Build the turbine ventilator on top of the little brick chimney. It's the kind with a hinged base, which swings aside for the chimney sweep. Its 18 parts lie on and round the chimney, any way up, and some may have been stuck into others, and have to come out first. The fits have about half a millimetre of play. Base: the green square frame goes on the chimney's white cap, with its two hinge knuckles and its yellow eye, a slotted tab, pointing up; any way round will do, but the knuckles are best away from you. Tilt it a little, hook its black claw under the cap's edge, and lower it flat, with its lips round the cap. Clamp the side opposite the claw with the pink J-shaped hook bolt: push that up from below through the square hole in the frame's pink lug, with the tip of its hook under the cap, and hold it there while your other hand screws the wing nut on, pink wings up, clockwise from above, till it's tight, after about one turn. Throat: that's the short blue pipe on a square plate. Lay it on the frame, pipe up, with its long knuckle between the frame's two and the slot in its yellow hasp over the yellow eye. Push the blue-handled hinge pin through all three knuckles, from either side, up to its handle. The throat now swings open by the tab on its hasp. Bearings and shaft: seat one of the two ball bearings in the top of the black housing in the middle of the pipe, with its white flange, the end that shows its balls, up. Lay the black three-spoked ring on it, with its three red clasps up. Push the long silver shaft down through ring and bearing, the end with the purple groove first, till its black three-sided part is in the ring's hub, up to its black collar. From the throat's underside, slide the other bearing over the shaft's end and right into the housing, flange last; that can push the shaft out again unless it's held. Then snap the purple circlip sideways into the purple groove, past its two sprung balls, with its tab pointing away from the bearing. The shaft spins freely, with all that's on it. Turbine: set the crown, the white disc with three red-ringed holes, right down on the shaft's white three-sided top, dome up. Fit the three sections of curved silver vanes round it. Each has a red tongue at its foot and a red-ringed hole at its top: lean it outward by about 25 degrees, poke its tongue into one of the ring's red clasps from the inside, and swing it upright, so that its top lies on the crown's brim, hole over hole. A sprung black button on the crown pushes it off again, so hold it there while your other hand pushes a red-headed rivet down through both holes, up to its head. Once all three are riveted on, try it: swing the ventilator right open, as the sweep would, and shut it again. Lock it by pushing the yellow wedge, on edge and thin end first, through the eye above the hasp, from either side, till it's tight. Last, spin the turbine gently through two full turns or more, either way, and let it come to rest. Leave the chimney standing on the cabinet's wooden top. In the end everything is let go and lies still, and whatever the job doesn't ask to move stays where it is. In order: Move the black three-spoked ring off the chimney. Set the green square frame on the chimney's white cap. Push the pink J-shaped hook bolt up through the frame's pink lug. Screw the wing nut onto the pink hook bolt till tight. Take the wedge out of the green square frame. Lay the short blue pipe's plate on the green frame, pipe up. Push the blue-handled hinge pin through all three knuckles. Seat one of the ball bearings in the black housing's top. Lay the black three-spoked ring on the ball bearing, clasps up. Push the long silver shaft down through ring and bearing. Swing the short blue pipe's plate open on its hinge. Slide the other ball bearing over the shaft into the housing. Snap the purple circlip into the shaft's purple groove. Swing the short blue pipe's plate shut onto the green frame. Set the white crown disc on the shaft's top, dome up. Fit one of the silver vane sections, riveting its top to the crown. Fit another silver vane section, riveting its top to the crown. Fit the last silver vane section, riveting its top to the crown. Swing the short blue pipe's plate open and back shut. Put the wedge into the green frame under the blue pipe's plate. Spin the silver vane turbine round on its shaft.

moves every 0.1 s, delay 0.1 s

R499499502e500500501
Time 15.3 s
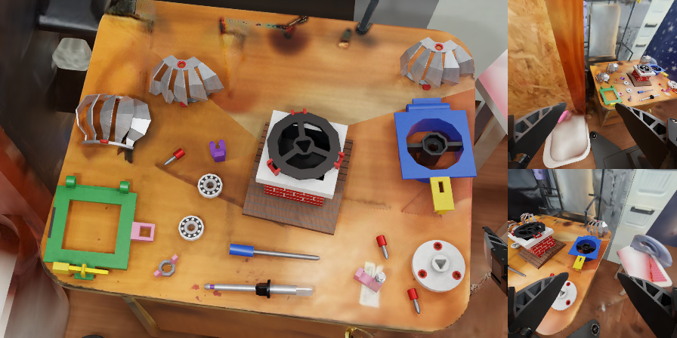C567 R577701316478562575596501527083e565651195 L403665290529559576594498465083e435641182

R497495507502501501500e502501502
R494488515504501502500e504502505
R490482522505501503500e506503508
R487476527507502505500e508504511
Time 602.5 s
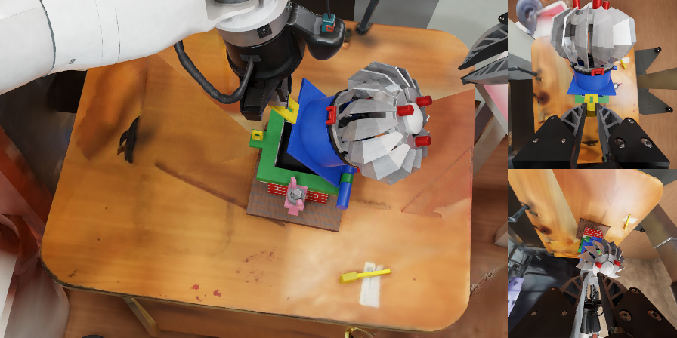C567 R556668350423564492510499401016e591591289 L508680348523597495478500402012e442589297

L490510502498500495490
L491511501499499495490
L491512501499499494490
L491511501499499496490
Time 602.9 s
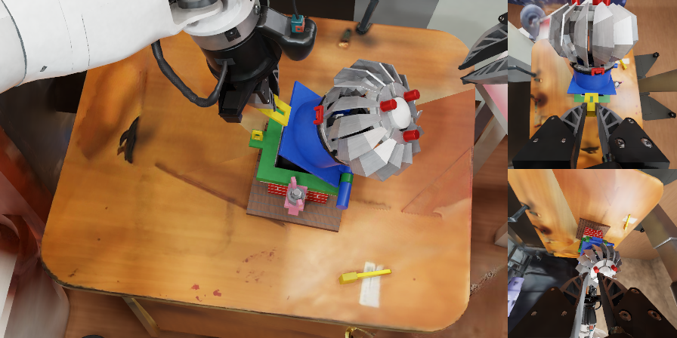C567 R556668350423564492510499401016e591591289 L504684348532594493478500402012e438593296

L492511501499500496490
L493512501499500494490
L493512501498499495490
L493512501498499495490
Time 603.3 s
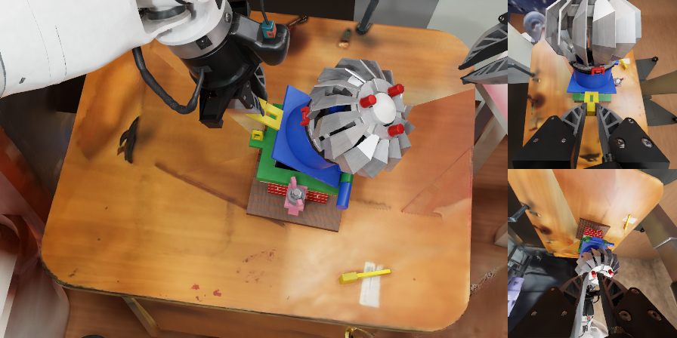C567 R556668350423564492510499401016e591591289 L502688349539592491478500402012e435597295

L494512501499500494490
L494512500499500495490
L495512500498499495490
L495513501498499494490
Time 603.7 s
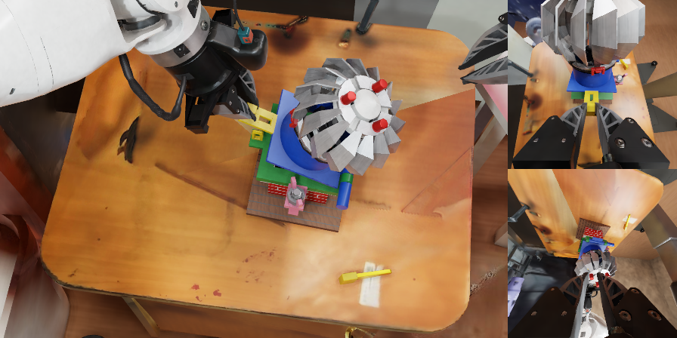C567 R556668350423564492510499401016e591591289 L500692350545589490478500402012e433601294

L495512500499500495490
L496511500499500496490
L497510500498499496490
L497511500498499496490
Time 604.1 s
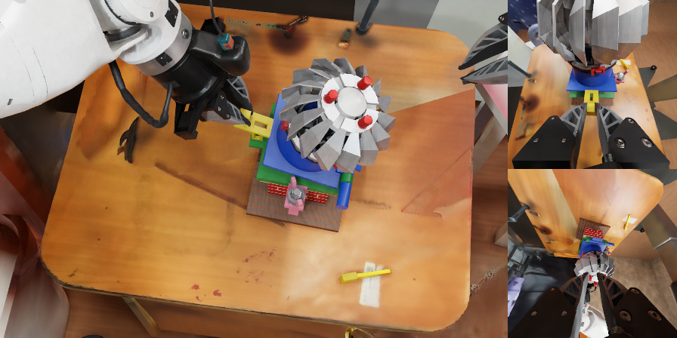C567 R556668350423564492510499401016e591591289 L498697350552584488478500402012e434606293

L497509500499500497490
L498508500499500497490
L498508500499500497490
L498508500499499497490
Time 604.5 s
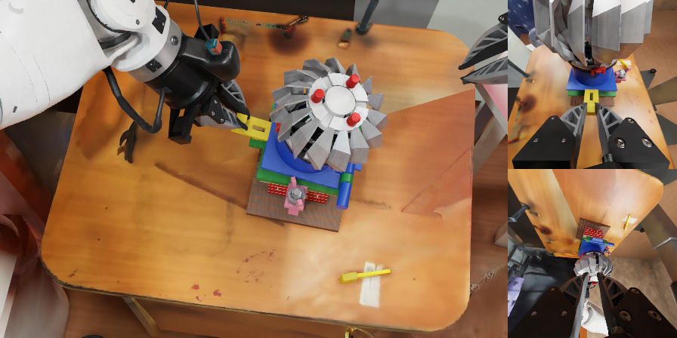C567 R556668350423564492510499401016e591591289 L497699350556582487478500402012e435609293

L498507499
L499506500499500498490
L499505500
L499505500500499498490
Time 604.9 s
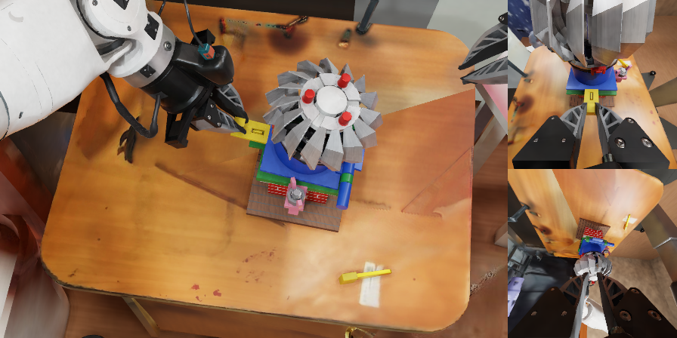C567 R556668350423564492510499401016e591591289 L497702350559580486478500402012e437612292

L499505500
L499505500499500498490
L499504500
L499503500
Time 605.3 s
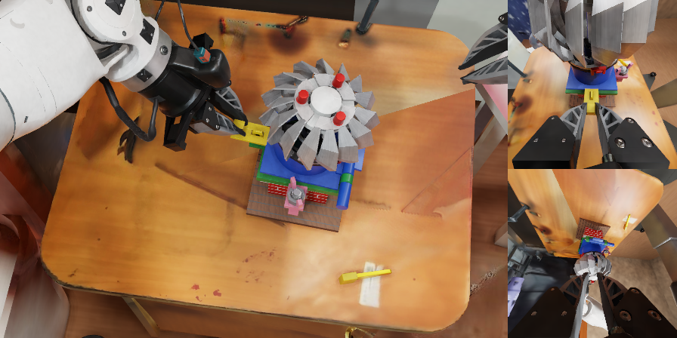C567 R556668350423564492510499401016e591591289 L497703350561578486478500403012e438614292

L499503500500499499490
L499504500500499498490
L499505500
L499504500499500498490
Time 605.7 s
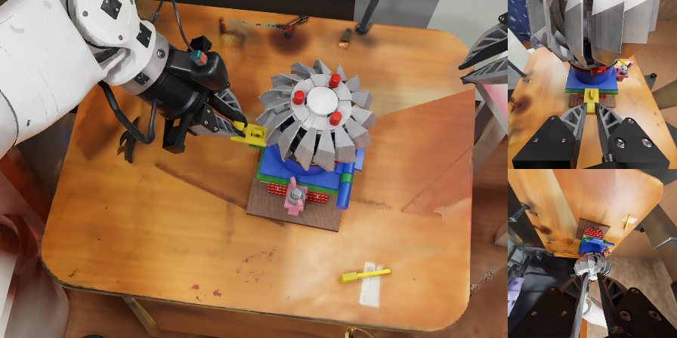C567 R556668350423564492510499401016e591591289 L497705350563577486478500402012e439616291

L500503500
L499503500
L500504500499499499490
L500504500
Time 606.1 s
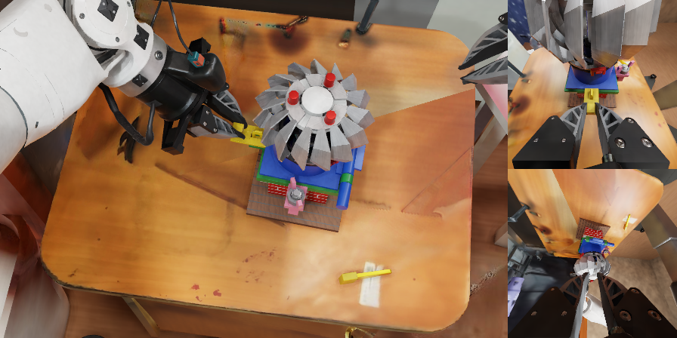C567 R556668350423564492510499401016e591591289 L497706350564575485478500402012e442617291

L500502500
hold
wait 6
L500500500500500499514
L500500500500500499511
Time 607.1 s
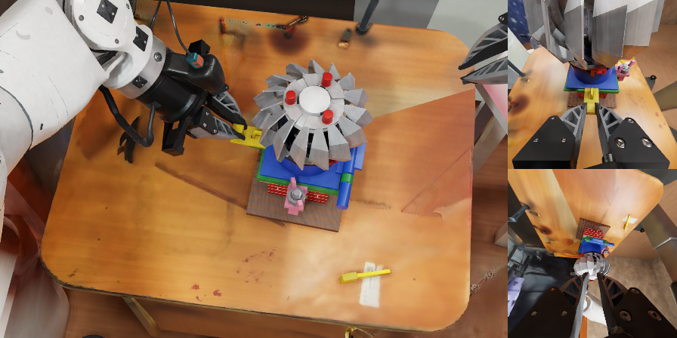C567 R556668350423564492510499401016e591591289 L497706350565575486479500402013e443618291

L499501500500501500508
L500501498
Le497499500
hold
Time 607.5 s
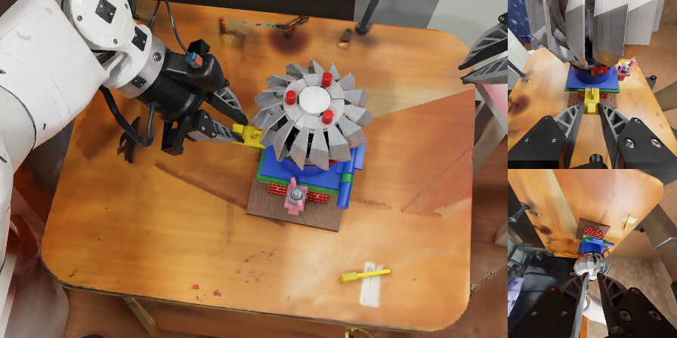C567 R556668350423564492510499401016e591591289 L497706350565575485478500402022e443618291

L496495500
L492491501
L493493502
L495493498
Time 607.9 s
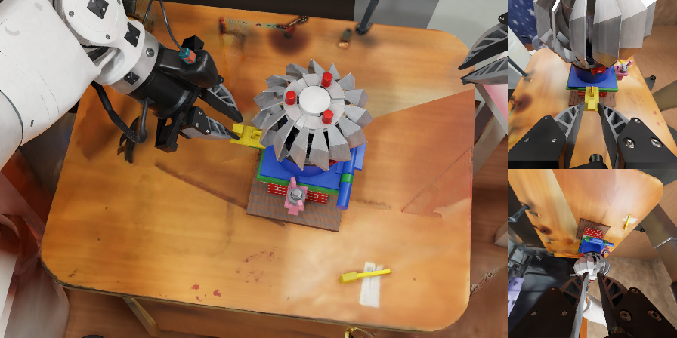C567 R556668350423564492510499401016e591591289 L495704351565575486479500402022e439616291

L494490494500500500500
L492488494500499499500
L494489492
L496492494
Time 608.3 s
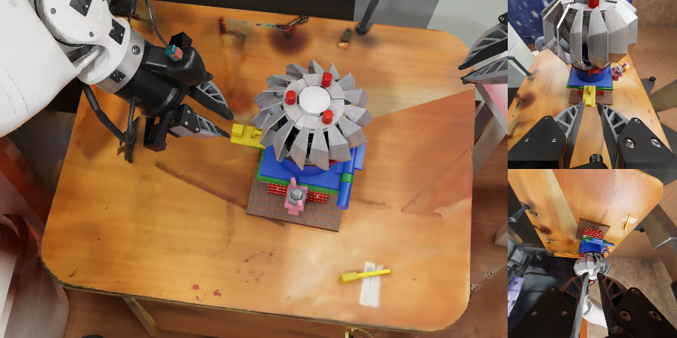C567 R556668350423564492510499401016e591591289 L492700349566574486480500402022e431613290

L498493492500500499500
L500495487500499498500
L500495484500499498500
L501495483500499498500
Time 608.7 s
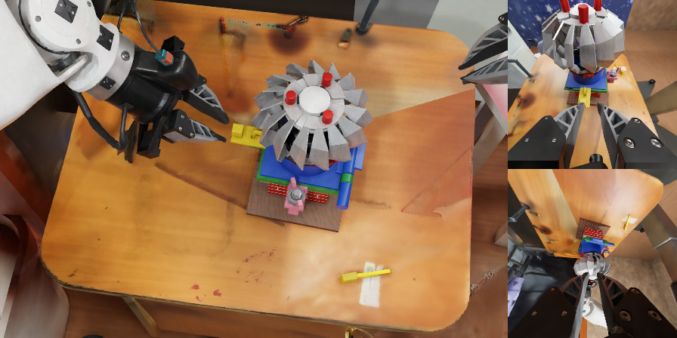C567 R556668350423564492510499401016e591591289 L491697345568572489483501402022e424610288

L500495484500499498500
L500495484499500498500
L500497490
L502499490500500498500
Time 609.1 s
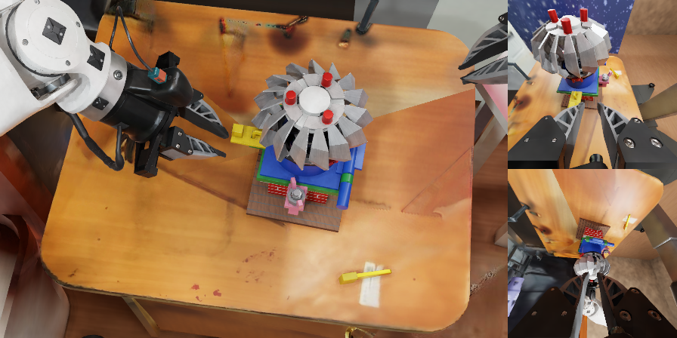C567 R556668350423564492510499401016e591591289 L491696340570570489484501401022e417609284

L503499487500498498500
L503499483499498498500
L505499482499499497500
L504500483
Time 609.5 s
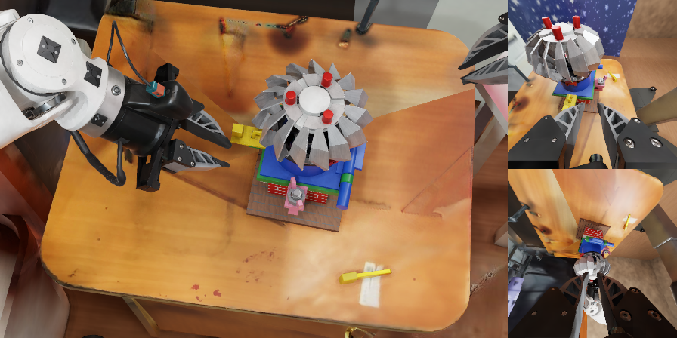C567 R556668350423564492510499401016e591591289 L492695336573568492488502401022e412608281

L503500483499499498500
L503500483500499497500
L502501485
L505502485499499498500
